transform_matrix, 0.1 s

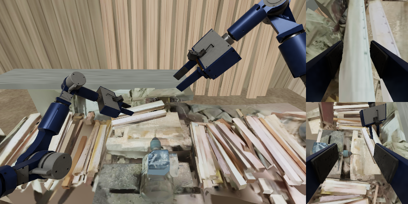R 565 -93 294, 12 65 -75, 98 3 18, 58. L 739 123 51, 39 -67 -63, -91 -38 -15, 43. Base. Camera 108 0 494, 85 0 -53, 0 -100 1
right matrix: -0.141 0.983 0.116 0.565 0.762 0.033 0.647 -0.093 0.632 0.180 -0.754 0.294; gripper: 0.058
left matrix: 0.142 -0.910 0.389 0.739 -0.636 -0.385 -0.669 0.123 0.759 -0.153 -0.633 0.051; gripper: 0.043
base: 0.000 0.000 0.000

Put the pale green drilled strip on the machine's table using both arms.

right matrix: -0.142 0.983 0.118 0.565 0.762 0.032 0.647 -0.093 0.632 0.181 -0.753 0.294
left matrix: 0.138 -0.911 0.388 0.739 -0.636 -0.382 -0.671 0.120 0.759 -0.154 -0.632 0.049; gripper: 0.000
